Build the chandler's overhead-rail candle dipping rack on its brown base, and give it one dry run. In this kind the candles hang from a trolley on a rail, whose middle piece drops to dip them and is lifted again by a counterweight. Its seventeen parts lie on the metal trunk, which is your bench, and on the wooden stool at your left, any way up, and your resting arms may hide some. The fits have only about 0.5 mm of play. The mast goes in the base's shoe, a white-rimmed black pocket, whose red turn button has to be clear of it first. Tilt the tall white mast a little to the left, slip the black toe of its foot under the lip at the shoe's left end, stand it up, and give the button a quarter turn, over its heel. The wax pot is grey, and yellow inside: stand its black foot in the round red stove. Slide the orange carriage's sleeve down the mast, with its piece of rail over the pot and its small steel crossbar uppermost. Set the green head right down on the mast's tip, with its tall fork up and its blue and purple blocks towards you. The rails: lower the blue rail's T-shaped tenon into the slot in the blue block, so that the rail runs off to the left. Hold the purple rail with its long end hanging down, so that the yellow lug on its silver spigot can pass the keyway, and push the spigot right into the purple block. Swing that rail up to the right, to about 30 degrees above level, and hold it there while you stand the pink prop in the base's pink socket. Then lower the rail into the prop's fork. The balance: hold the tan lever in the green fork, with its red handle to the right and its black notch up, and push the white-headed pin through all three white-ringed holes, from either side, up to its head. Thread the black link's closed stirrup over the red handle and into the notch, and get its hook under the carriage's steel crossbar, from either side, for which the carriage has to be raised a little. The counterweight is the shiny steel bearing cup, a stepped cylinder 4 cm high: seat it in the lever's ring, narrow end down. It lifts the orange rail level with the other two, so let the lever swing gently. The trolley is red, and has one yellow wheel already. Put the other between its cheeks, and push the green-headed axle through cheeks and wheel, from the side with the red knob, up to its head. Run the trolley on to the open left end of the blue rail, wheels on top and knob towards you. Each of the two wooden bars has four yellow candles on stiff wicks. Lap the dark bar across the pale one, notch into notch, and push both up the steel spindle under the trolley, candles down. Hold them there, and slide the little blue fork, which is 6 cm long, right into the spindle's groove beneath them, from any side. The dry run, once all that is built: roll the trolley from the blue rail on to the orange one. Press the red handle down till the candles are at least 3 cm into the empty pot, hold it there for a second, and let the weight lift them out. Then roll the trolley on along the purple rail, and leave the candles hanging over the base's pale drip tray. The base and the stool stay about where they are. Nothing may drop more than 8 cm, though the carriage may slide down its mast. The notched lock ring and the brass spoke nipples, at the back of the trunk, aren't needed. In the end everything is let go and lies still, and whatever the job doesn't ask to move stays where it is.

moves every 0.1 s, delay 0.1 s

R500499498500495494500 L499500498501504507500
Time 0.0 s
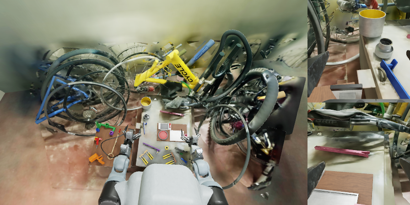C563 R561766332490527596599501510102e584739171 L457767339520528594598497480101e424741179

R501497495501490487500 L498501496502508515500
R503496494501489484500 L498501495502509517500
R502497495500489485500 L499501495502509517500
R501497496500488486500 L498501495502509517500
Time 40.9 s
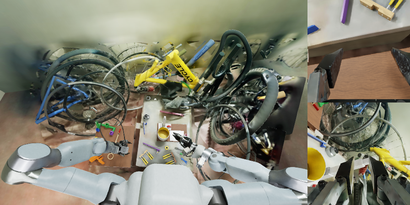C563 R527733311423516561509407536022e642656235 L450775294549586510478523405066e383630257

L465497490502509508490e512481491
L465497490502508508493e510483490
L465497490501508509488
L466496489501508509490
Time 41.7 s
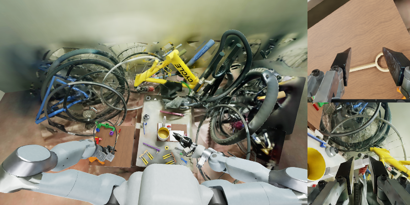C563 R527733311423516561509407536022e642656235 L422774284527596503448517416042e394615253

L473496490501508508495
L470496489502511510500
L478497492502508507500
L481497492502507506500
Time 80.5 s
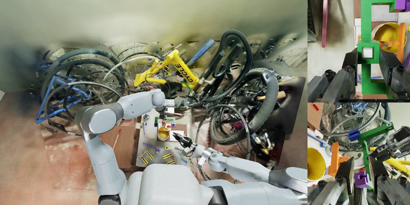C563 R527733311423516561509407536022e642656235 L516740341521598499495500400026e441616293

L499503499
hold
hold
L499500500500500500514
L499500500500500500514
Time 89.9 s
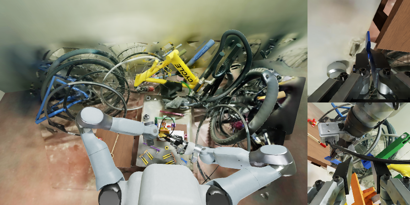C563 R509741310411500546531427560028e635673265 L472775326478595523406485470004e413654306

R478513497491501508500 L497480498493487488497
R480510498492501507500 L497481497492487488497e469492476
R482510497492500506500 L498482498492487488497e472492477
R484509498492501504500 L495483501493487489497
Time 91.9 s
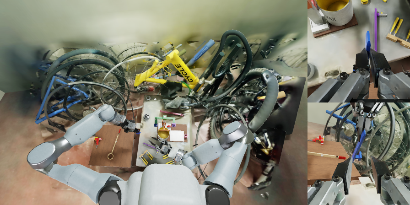C563 R487752308415507552546463581028e609683296 L469754318561577480468501405004e371668264

Re489496508 L497500499491486489497
L497499499491486489497
L497500499492487489497
L497500499492487489497
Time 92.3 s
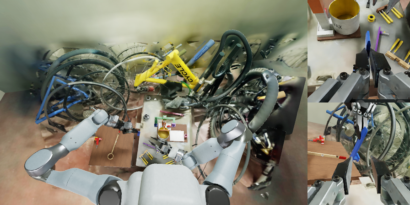C563 R487752307415507551545463581028e607681298 L469752318577562485486493401004e368672257

L497500499491487489497
Re493498505 L497499499491487489497
Re491498506 L497500499491487489497
L498500498491488489497
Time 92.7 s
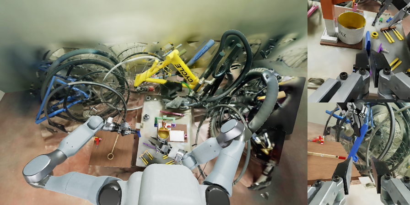C563 R487752308415507552546463581028e606681298 L469751318588546493502482402004e367675250

L497500497490488489497
L497499498490487489497
L497500498491487489497
L499499496490488489497
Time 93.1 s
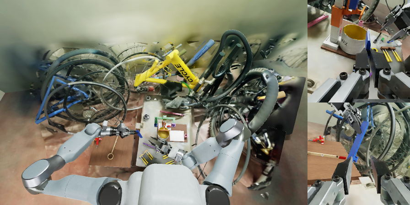C563 R487752308415507551546463581028e605680299 L468749318595530505515468406004e366677245

L499500496490488489497
L499500497490488489497
L498501496489488489497
L499500497490488489497
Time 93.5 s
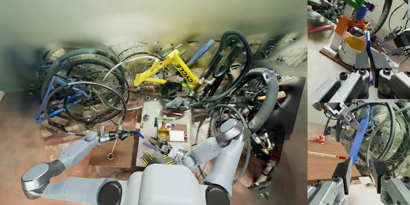C563 R487752308415507551546463581028e605680299 L468747318597513521525450417004e365677241

Re495500503 L499500496490488489497
Re495500503 L499501496489488489497
L499501496489488489497
L500501496489489490497
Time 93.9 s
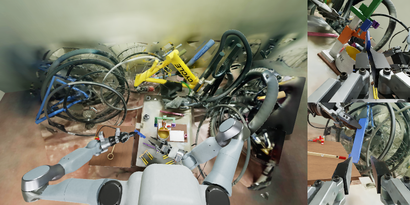C563 R487752308415507551546463581028e604680300 L467746318593502536529436428004e365678239

L501501496489489490497
L501500497490488489497
L501500495490489489497
L502501494493495493497
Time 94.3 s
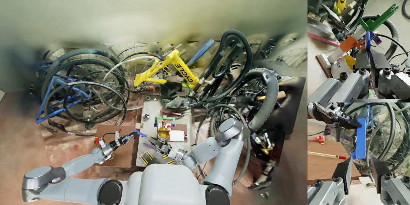C563 R487752308415507551546463581028e604680300 L466746318585494552529423444004e365678239

L503501496498499498497
L501500499
hold
hold
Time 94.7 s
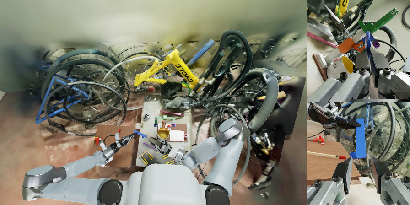C563 R487752308415507551546463581028e604680300 L467746317583492555527420447005e365678240

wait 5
R492500503501501500500
R484501507
R487500505
R490500506
R489501507500501500500
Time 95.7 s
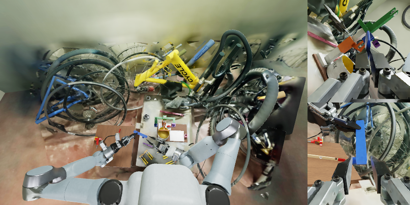C563 R482752310415507553547463580028e600682302 L467746317583492555527420447005e365678240

R488500506
R493500503
R495501504
R494502504
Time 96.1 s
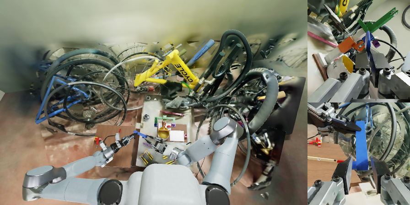C563 R479752311415507553547463580028e598682303 L467746317583492555527420447005e365678240

R493501504e489500506
R493501504e489499506
R493500505
R494500504
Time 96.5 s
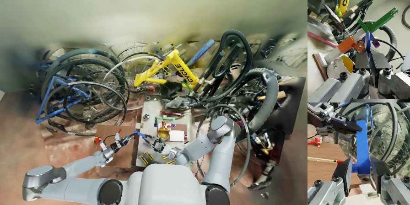C563 R477752312416507553547463580028e595682305 L467746317583492555527420447005e365678240

R496500502
hold
R500501501501500500471
R500500501501500500471
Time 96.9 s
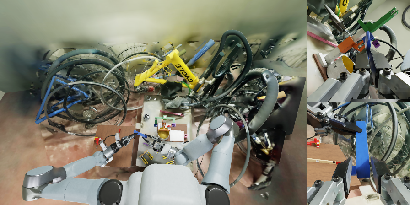C563 R476752313416507553547463580023e594682305 L467746317583493555527420447005e365678240

R499500500500499500482
R499501500500499500483
R499500500500500500483
hold
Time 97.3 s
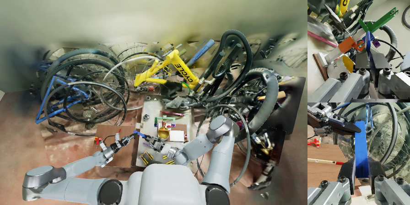C563 R476752313415506553547463580018e594682305 L467746317583493555527419447004e365678240

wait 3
L501500500500500500514
L501500500500500500514
L501500500500500500511
hold
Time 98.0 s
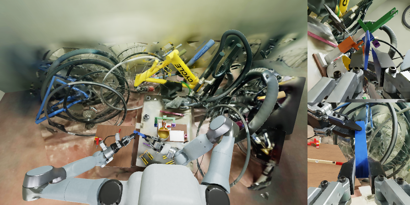C563 R475752313415506553547463580018e593683305 L467746317583492555527419447015e365678240

hold
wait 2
L491501495
L483501490
R501499500501500500490 L478502489500500501500
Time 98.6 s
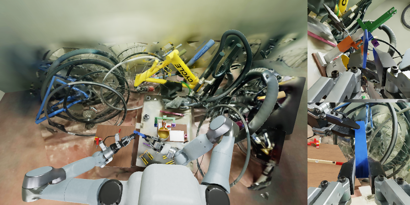C563 R475752313415506553547463580018e594682305 L465746315584492554527419447017e365678238

R502498501502500499490 L479502489501501502500
R506490503506501496490 L483498492505503505500
R509482505510501494490 L487495494509506507500e501504470
R510477505513501493490 L491490499511508509500e502507471
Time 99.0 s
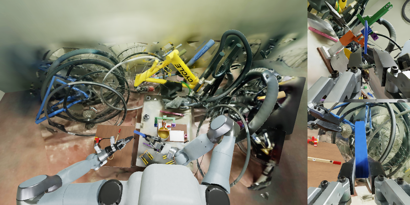C563 R477750314416506554546456577018e594680305 L459747310586495550529423443017e365677228

R512476506515501491490 L493488504512508510500
R512478506515501491490 L497484507513509511500
R512480507515501491490e517484490 L499483508512509511500
R512484506515501490490e519489489 L502480511512509510500
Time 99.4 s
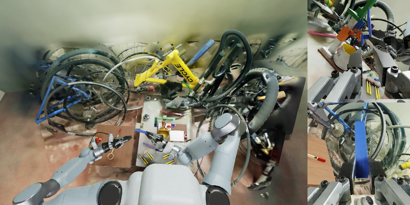C563 R481741316417505556540435565018e596671304 L457743309593502537530438428017e365678220

R512485507516502491490 L505479511512510510500
R511486506516501491490 L507478512513510510500
R512489506515501491490 L508477514513510510500
R512489506515501490490e514490489 L509476514513510510500
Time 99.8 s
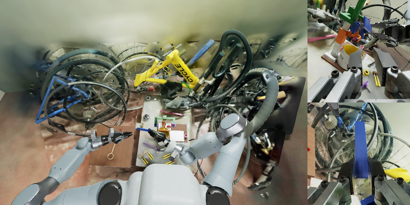C563 R485736319419503558530417547018e601665301 L460736313596512525527455415017e365679221

R512490506515501490490e517492488 L510475515513510511500
R513489508515501491490 L511477514513509511500
R512491507515501491490 L511477512513509510500
R508495504509501495490 L507485507508505506500
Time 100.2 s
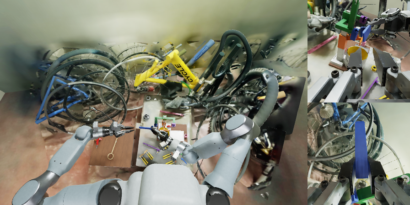C563 R490732321420502560518405526018e605662298 L464728319596524514520475405017e365680226

R507498503508501495490e509502494 L506487507507505506500
R508499504510501494490e510503494 L506490506507506508500
R508499506509501495490 L508486508508506507500
R505500504505501497490 L504491504504503503500
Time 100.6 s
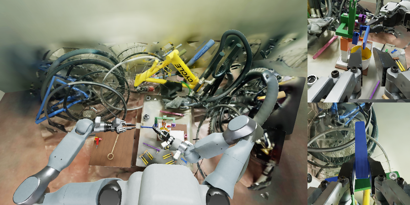C563 R493731322420500561510401513018e607661296 L466723321594533510515487402017e365679231

R505501504505501497490 L503493503503502503500
R504501503505500497490 L503494503504502504500
R504502503505500497490e505504497 L505491504505503504500
R504502503505501497490e507505496 L504493504504503504500
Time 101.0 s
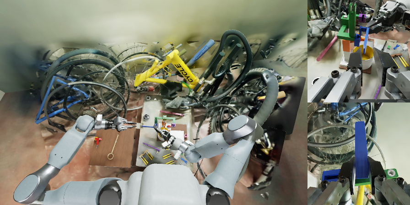C563 R494731323420499561505400504018e607661296 L468721323592538508511494401017e365678234

R505503504505501497490 L504493504504503503500
R504502502505500497490 L503493504504503503500
R504502502503500498490 L501495503503502503500
R502500501 L500497502
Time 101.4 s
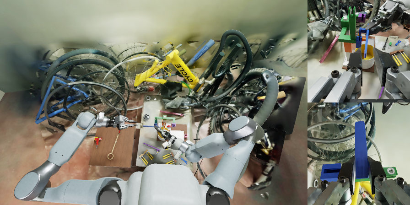C563 R496732324421498561502400499018e608662296 L470719324591542506508498400017e365678237

hold
hold
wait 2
R500501502
R499501502500501500490
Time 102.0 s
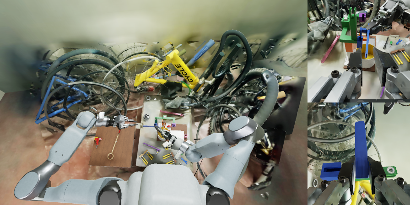C563 R496732324421498561501400498018e608661296 L470718324590542506507499400017e365678237

R498502502
R497502501500501500490
R498504500
R498505500
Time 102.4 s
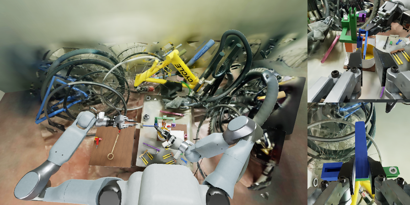C563 R495733325422498562501400498018e607663296 L470718324590542506507499400017e365678237

R499506500
R500506500e504510499
R500507500e505511498
R501508502
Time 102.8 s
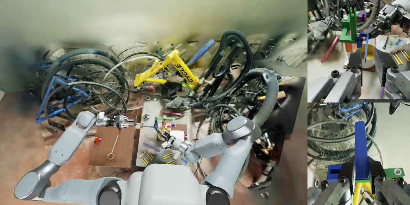C563 R495735324421498562501400498018e607666297 L470718324590542506507499400017e365678237

R500505501
R500505501
R500506500
R500505500
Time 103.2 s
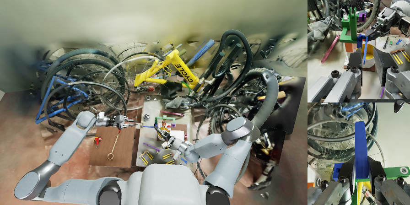C563 R495737325422498562501400498018e608668297 L470718324590542506507499400017e365678237

R500505500
R500506501
R500505501e505508497
R500505501e505509497
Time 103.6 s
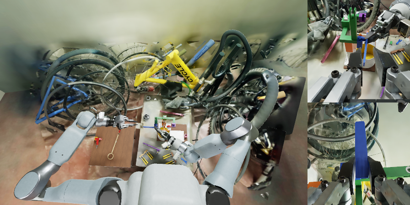C563 R495740325422498562501400498018e608670297 L470718324590542506507499400017e365678237

R501506501
R500505500
R500503500
R500502501
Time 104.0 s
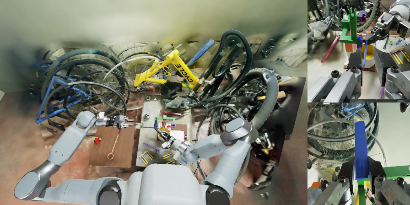C563 R495741325422498562502400498018e609672297 L470718324590542506507499400017e365678237

R500502501
R500502501
R500502500
R500502500
R501502500
R501502500
R500502500
R500502500
R501502500
R501502500
R501502500
R501502500
R501502500
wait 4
R500501500500500500514
R500501500500500500514
R500501501500500499511
R499498501
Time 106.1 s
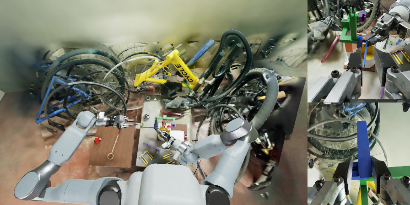C563 R495742325422499562501400499028e609673297 L470718324590542506507499400017e365678237

R499496500
R499496499
R498496500
R498496500
R498496500
R498496500
R498496500
R498497499
R499498499
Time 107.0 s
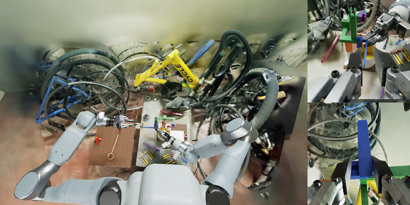C563 R496742325422499562500400498030e609672296 L470718324590542506507499400017e365677238

R499498499
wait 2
R506498494 L515499499500501503500
R513497488 L529497497500502506500
R514499490 L528495495501503504500
R512501490501500500500e514503489 L528496495501503503500
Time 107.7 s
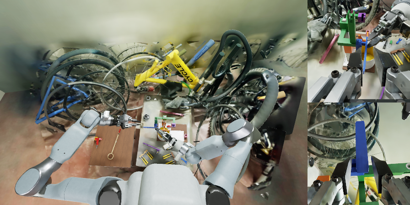C563 R498741322422498562500400498030e611672295 L476718324588547505506499400017e365676242

R512501488e515505488 L532498496501503504500
R512504491500500500500 L531497494501504504500
R505508489502495497500 L530498495501503504500
R501513487505492494500 L533499495502503504500
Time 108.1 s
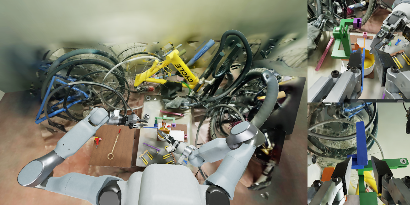C563 R502742318420497560500400496030e615672292 L488717323585552502502500400017e367673251

R501511493504495495500e502500498 L524499494501503502500
R498513493505493493500e500498500 L522500495501503503500
R495517490506490490500 L527502498502502505500
R493521490506489487500 L531501495503503505500
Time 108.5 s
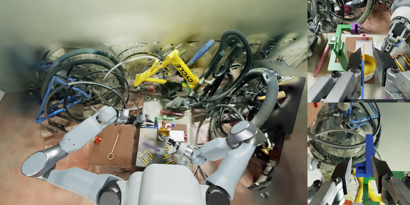C563 R501747313414501551492401489030e613670293 L499718322583556501499502400017e370669260

R492522490505489487500 L528503496503502505500
R491522490503488486500e482482510 L525504497502501504500
R490522491502489485500e482481508 L524505496501501504500
R489520493503490486500 L520506498500501504500e515484522
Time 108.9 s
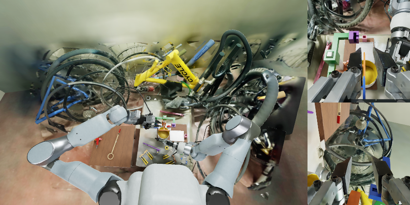C563 R497756308408517536475405480030e604663298 L510719321578562501497505400017e375664271

R487520490502489486500 L519506499500501503500e515484520
R487521491503489485500 L515506502
R486519493504490485500e475483508 L514507501499500502500
R487518493505491485495e481487505 L513507501
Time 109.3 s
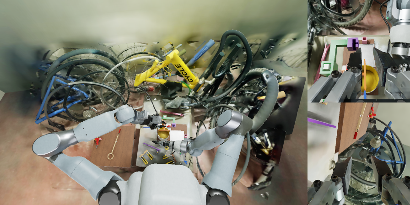C563 R492766305410536524458414472030e592655303 L517721321576565500495505400017e381659279

R487515494506492486495 L513506501499501501500
R488514494508492486495 L512506501e512489512
R490513494509492486500e480491504 L511505501499500501500e512488511
R493512494509492487500e488493501 L508506502
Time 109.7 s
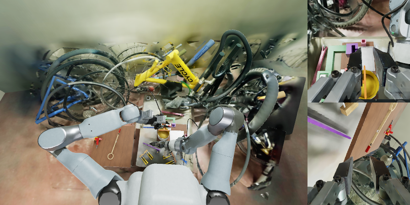C563 R488774303418553518444428458025e580649306 L523723321575566498494504400017e385657284

R495509495509493488500 L508505502499500501500
R496508495510492488500 L507505501
R497507495510492487500e480489500 L507505501
R499506497510491487500e488491498 L508505501498499500500e509493507
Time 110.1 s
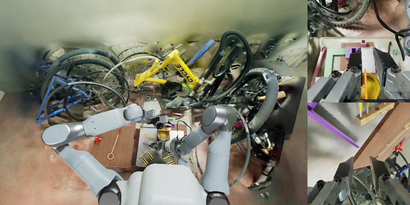C563 R487778301427566519437447442025e571645306 L526725322574567498494503400017e389655288

R498503497509491490500 L508505501e510491507
R499502498506494494500 L503504502
R500502498506494493500e498496499
R502504499508491490500e497495498
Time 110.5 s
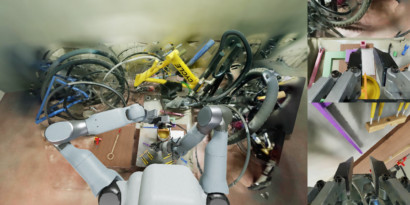C563 R487781301435574520438464430025e564641305 L528727322574567497494501400017e391653290

R499502499508489490500
R500502499509488489500
R501501500510488490500e499496498
R500500500509488491500e506500500 Le503493500
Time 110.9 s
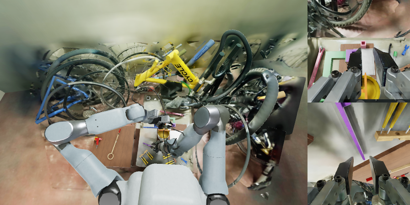C563 R488782301444581520446484418025e560638304 L528727322574567497495501400017e391653290

R500501499508488491500 Le503492500
R499500499508487491500
R499500500505492495500e505502501
R498499501e508503501
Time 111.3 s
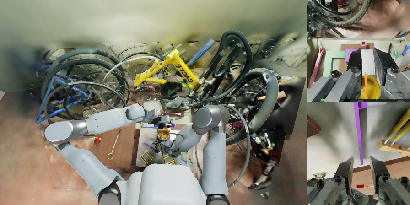C563 R488782301452585521461501408025e560638304 L528727322574567497495501400017e392651290

hold
hold
hold
R497506503
R494513505499500500500
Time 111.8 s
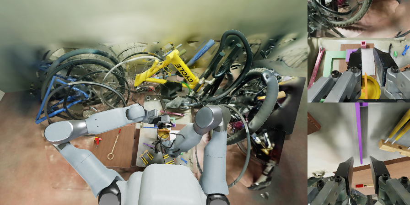C563 R488783301451585521461500408025e562639305 L528727322574567497495501400017e392651290

R492516505e516529511
R494515505e524532511
R493511503
R494508502
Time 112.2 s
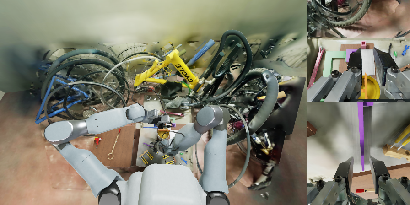C563 R486788302452585520461500408025e567648308 L528727322574567497495501400017e392651290

R495507503e517521504
R495507503e524526504
R495506502
R495506501
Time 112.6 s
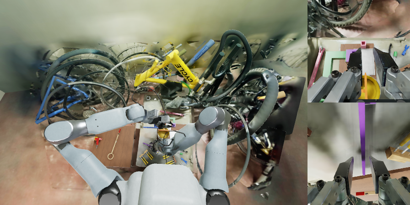C563 R484791303452585520461500408025e572656310 L528727322574567497495501400017e392651290

R497505502e517521501
R498503501e518518500
R498501500
R498500500500500501475
